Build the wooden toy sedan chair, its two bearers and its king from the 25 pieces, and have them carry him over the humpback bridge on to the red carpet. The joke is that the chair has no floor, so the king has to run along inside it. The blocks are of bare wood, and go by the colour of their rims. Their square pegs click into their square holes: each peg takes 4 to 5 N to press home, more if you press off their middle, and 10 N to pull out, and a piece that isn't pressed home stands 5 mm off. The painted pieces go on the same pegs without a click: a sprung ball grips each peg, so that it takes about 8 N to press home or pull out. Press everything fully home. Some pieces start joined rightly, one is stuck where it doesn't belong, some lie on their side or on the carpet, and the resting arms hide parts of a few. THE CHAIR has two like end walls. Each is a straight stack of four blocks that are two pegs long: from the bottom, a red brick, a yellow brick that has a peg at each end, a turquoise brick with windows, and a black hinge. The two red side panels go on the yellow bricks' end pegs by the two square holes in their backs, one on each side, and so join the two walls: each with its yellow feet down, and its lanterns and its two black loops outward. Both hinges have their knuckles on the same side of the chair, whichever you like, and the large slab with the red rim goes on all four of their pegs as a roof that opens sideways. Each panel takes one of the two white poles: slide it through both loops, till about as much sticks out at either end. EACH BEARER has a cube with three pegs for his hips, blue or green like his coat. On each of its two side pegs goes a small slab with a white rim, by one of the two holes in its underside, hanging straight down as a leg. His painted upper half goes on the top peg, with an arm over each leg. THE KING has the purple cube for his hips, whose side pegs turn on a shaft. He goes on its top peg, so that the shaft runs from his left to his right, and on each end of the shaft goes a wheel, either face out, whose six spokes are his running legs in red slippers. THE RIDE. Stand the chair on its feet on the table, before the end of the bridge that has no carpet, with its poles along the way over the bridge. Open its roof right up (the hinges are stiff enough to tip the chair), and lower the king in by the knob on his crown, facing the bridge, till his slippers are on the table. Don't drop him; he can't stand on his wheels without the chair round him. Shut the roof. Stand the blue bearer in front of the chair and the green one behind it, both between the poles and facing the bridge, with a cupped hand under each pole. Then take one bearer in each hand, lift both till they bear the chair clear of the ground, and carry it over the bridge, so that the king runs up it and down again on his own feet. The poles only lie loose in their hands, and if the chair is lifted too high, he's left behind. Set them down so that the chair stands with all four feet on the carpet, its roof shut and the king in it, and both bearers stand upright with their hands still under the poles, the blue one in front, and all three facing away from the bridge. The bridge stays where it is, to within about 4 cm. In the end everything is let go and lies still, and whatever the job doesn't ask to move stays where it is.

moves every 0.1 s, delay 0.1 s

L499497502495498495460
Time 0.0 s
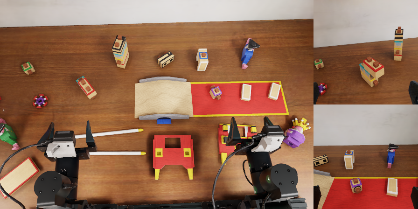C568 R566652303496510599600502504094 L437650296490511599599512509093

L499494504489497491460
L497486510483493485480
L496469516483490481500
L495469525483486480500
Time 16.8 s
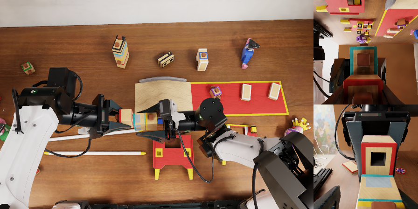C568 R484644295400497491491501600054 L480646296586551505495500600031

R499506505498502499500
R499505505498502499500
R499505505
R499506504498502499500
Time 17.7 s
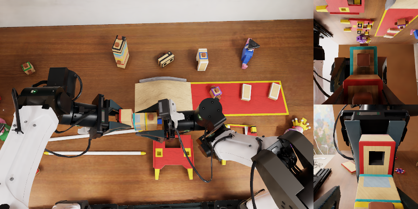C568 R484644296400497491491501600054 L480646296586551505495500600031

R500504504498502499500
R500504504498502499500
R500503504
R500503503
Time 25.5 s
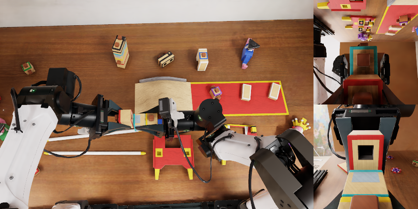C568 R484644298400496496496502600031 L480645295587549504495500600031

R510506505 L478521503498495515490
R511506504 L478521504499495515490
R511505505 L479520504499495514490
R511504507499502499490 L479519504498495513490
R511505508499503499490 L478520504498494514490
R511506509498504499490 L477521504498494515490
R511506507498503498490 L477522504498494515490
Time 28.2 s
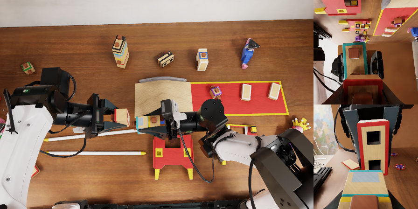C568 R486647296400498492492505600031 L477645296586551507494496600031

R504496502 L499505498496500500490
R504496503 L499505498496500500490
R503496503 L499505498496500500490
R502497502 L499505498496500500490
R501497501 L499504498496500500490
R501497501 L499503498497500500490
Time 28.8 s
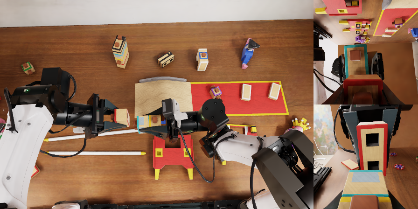C568 R486646296400498493493505600031 L477645296586551506494498600031

R501497501 L499502499
R501497501
R501497501
R501498501
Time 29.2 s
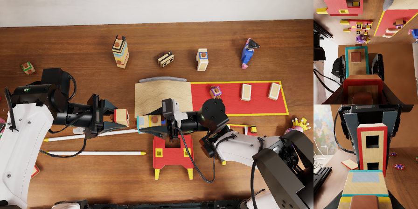C568 R486646296400498493493505600031 L477645296586551506494499600031

R501499502
R501499502
R501499502
R501499502
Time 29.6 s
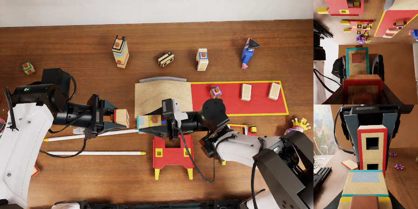C568 R486646296400498493493504600031 L477646296586551505494500600031

R501499501
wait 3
R506496508498505499490 L495502497503503501490
R512494516496509498490 L491504495507505502490
R515490526492516495490 L494510492518513505490
R515490532489522493490 L498514489528521508490
R516488534490526491490 L502519483533527510490
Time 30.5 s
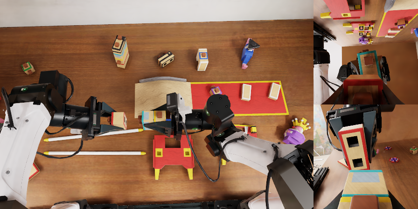C568 R490646300400504502502515599031 L475647294586552504500492600031

R518486537493529490490 L505523478535530511490
R523485535495530489490 L507524475536532510490
R527483534497530488490 L507523476537533510490
R532485527498529486490 L506523477537533509490
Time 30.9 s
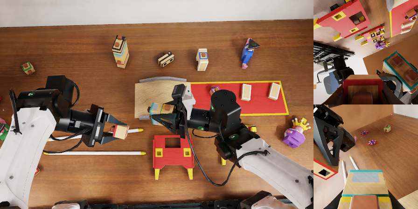C568 R498648306406523525532531590031 L476652290581558499528462588031

R536487522498528484490 L505523478537534509490
R542488514499527482490 L504523478537534509490
R546488510500527481490 L504524479536535509490
R551489502501525479490 L503524479535535509490
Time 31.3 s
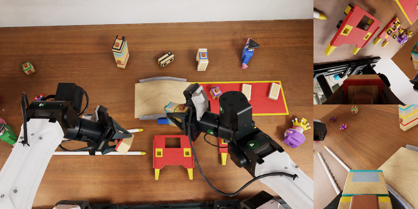C568 R511650307423546543560532573031 L478658286576565496555439556031

R555490497501524478490 L502524480535536508490
R555490493501522478490 L501524480535536508490
R553488491502520479490 L500524481535536508490
R545487492503516482490 L500524482534537508490
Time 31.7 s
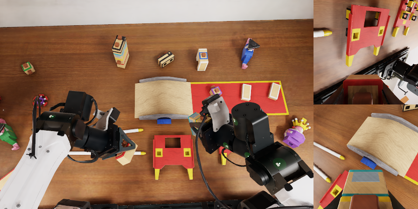C568 R528653299448568552581520556031 L479663281570571494571431512031

R539487493504513484490 L499524483533537508490
R530487497504510487490 L499525483533538507490
R524488499504508490490 L498524484533538507490
R515487504504505493490 L498524484532538507490
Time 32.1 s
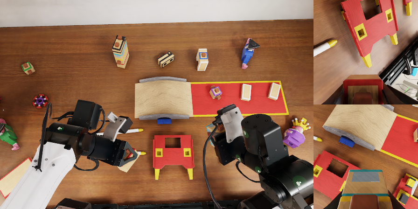C568 R540653293465576555589508545031 L480669277564577494571439464031

R508487506505503496490 L498524485532539507490
R503486508505501498490 L497525486531539508490
R502487507504501498490 L496525487531539508490
R501488507503501499490 L496525488530538508490
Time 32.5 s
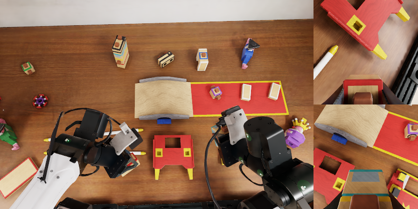C568 R543653292470577556590504543031 L481674274558582496552459425031

R500488507503501499490 L496525488529538507490
R500488507503500499490 L496525489526534507490
R500488507503500499490 L495525490523530507490
R500489507503500499490 L495525492517523506490
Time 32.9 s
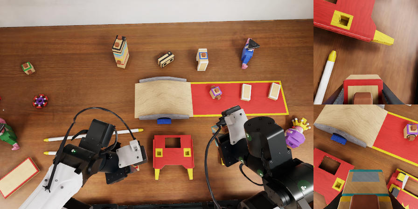C568 R543653292470577557590504543031 L481681271553585499523485404031

R500489507503500499490 L496525493512517505490
R500489507503500499490 L496521494507511503490
R499489506503500499490 L497518492503506503490
R499489506 L497513493502504502490
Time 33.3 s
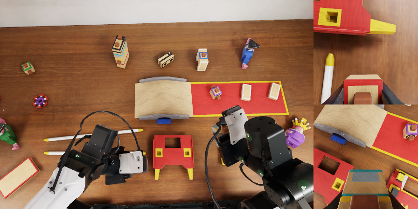C568 R543653292470577557590503543031 L481686271551586502508497400031

R499489506 L497510494501502502490
R499489506 L498508494501502502490
R499489506 L498508495
R499489506 L498508495
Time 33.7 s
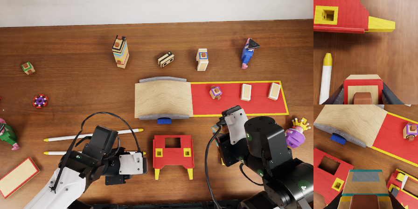C568 R543653292470577557590503543031 L481686271550586502507498400031

R499489506 L498508494
R499491505 L498508494
R500495504 L498508494
R500498502 L498508494
